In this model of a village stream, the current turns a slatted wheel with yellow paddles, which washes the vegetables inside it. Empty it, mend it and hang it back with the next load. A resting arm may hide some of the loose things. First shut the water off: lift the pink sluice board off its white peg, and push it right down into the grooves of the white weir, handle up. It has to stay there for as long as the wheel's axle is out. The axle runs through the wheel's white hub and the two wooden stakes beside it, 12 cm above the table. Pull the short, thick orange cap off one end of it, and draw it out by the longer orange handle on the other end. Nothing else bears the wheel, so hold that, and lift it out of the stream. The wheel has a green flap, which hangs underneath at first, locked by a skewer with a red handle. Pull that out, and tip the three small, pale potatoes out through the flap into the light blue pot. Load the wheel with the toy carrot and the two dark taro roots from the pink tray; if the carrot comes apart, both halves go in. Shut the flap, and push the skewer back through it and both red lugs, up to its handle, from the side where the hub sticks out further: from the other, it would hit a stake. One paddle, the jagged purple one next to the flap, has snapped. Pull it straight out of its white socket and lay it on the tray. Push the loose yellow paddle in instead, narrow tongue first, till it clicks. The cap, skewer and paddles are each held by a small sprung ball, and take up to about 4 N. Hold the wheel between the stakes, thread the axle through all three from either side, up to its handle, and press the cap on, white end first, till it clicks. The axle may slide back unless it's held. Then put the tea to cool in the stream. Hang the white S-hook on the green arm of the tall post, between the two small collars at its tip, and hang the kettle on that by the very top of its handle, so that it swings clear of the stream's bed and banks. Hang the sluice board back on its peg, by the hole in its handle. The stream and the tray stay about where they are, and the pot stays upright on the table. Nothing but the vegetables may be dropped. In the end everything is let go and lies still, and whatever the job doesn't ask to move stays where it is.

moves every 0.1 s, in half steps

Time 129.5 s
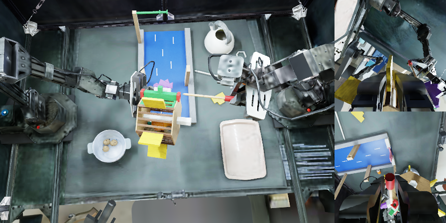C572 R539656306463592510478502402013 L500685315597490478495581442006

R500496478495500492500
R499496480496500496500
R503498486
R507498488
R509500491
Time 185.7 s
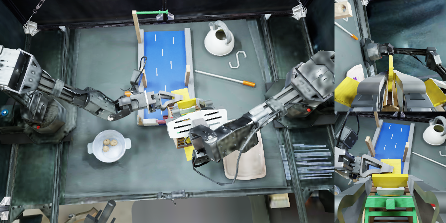C572 R512672311481572567597504523053 L511692323597501524495599515007

R509522463 L500494502
R506518468 L502492504
R503510484 L502492506
R500502494 L502492504
R498496506 L502492504
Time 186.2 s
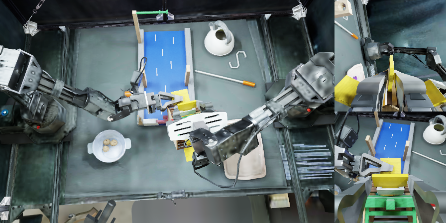C572 R512672311481572567597504524053 L511692323597501524495599515007

R497488514 L502492504
R497492512 L502494504
R498494506 L502496498
R498496500 L502496496
R498494500 L500500494
R498494500 L500498494
R498494500 L500498494
R498496500 L500498496
R498496500
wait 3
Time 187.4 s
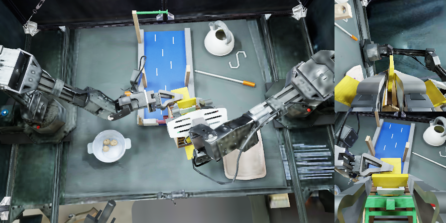C572 R512671312481573566597503525053 L511691324597501525496599514007

hold
R500498500500500502514
R500498500500500502513
R500500502500500502509
R504498502 L498514498
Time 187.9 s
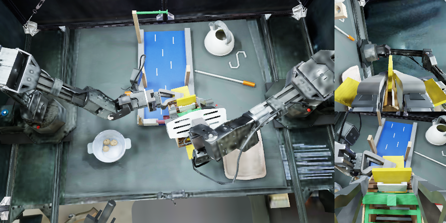C572 R511672312479573565596504526064 L511689324597499525498599514006

R506498504 L498516498
R504498504 L498514498
R504496502 L498514498
R515474483 L498514498
R527452462 L498514500
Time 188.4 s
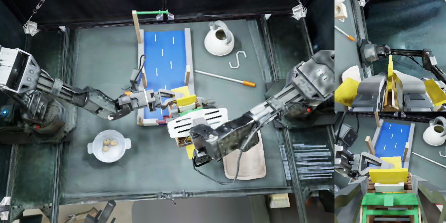C572 R513670311481573566597504524064 L511689324597499525498599514006

R547454461 L498514500
R558472472 L500512500
R559484486 L500508500
R538494495 L500506500
R530498496
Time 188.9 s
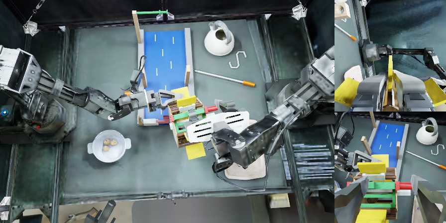C572 R523664307480573566597505525064 L511691324597500525496599514006

R530502498
R532502496
R527502494
R523504494
R520504495
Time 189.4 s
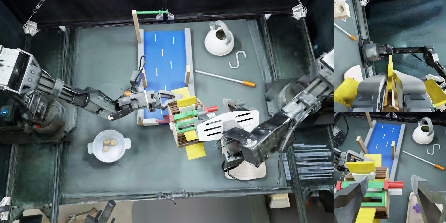C572 R528663308480573566597505525064 L511691324597500525496599514006

R518504495
R519504493
R517502493
R510504495
R506504494
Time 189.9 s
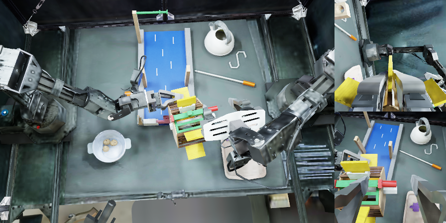C572 R531663308479573566597505525064 L511691324597500525496599514006

R502504494
R502504494
R500506494
R500506494
R500504494
R500504496
R498504496
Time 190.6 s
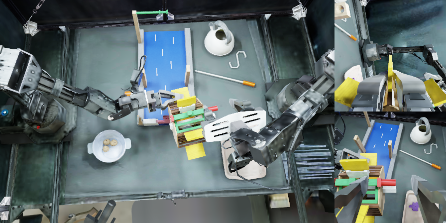C572 R532663308479573566597505525064 L511691324597500525496599514006

hold
hold
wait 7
L495482508516502503494
L493464518531502508494
L490448525541502509494
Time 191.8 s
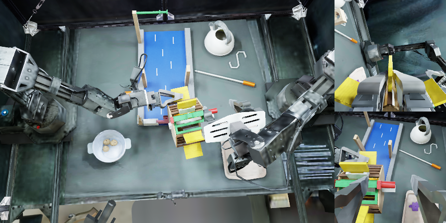C572 R532664307480573566597504525064 L511689325597502523492596526006

L490440529542502507494
L490442525542502505494
L492440524542502505494
L493442520544502505494
L495440518544504505494
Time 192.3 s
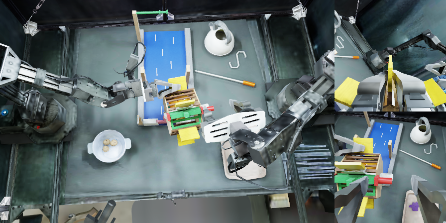C572 R532664307480573566597504525064 L508682330598503521486582555006

L497438516542504503494
L497440514542502501494
R513516513494514506500 L495440520548500499494
R526534526487528511500 L494446526548500501494
R538546535483534513496 L495450516544502501494
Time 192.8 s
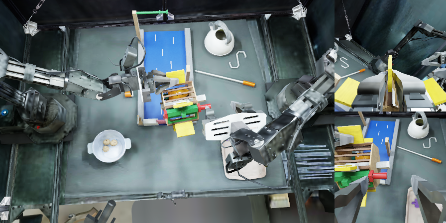C572 R533666308481574565598509518064 L507674332598502518484558580006

R539548543481538515500 L497450510544502501494
R541550545481538515495 L497454508544502501494
R541552545483538513500 L495456508544502501494
R539552543483538513495 L495462508544504501494
R541552541483538513500 L495466508542504499494
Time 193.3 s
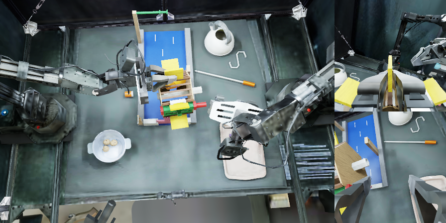C572 R542678316490581557596523484056 L505670333599502515485522596006

R541552543483538513500 L493472508544502499494
R541552541481538515500 L492476505544502501494
R539554541481538515495 L492484505544502501494
R541556541481538513495 L490490505544502501494
R541556541483538513495 L489498507544502501494
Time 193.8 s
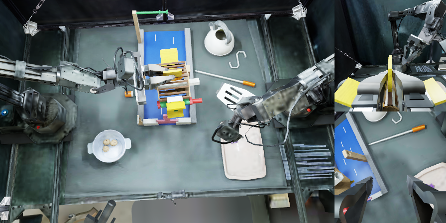C572 R550688324494588548584531454050 L504668333599500512488487598006

R541554541483540513500 L487500507544502501494
R541556539483540515500 L487504509544502501494
R541556539481538515500 L487508509544502501494
R541556539481538513494 L487512509544502501494
R541558539481540513494 L487516509544502501494
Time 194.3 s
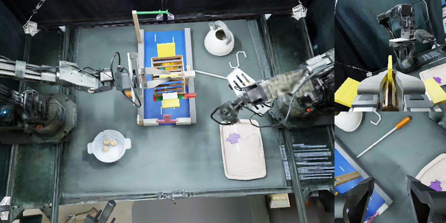C572 R558699331494593537562532428045 L501671334600499509492453588006

R541558539483540513495 L489524511544502501494
R541558537483540513500 L489534513544502501494
R541558537483540513500 L489540517544502501494
R541558537481540513500 L489544517544502501494
R543560537481540513500 L489548519544500503494
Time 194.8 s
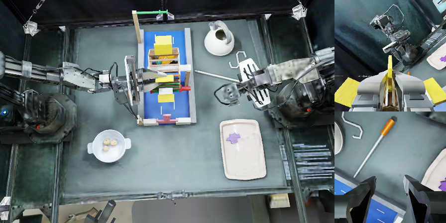C572 R566709339491596526534527410041 L498679335600498505495425566006

R543560537481540513500 L487548519542500501494
R543560537481540513500 L486552523542502501494
R542560535481542513500 L486554525542502501494
R542560535481540513500 L491538519526500502494
R544560535481540513500 L495516510510500501494
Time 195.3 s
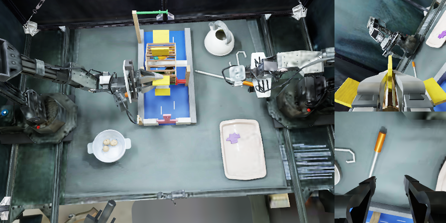C572 R573720347485597516504517402041 L496689338600498502498409542006

R542558533481538513500 L500504504
R538550527483534511500 L500502504
R533544520485528507500 L499502508
R524534508490518501500 L499502508
R520528505492514501500 L500502506
